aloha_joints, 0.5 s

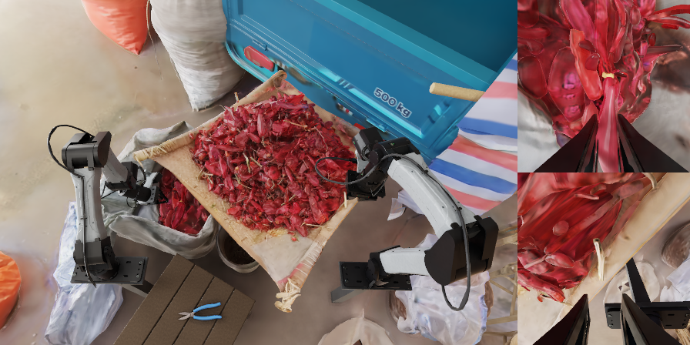R joints 18 75 64 -77 -4 24, 196 -321 623, 1 8 -100, -10 -99 -8, 31. L joints 7 150 58 6 34 12, 327 348 270, 14 -55 -82, -14 -83 53, 19. Camera -193 -25 1428, 50 -1 -87, 2 -100 3
[0.128, 2.616, 1.013, 0.112, 0.601, 0.205, 0.19, 0.322, 1.313, 1.116, -1.345, -0.077, 0.425, 0.31]

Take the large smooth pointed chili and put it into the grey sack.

[0.112, 2.736, 1.054, 0.199, 0.687, 0.163, 0.18, 0.322, 1.313, 1.115, -1.345, -0.077, 0.425, 0.30]
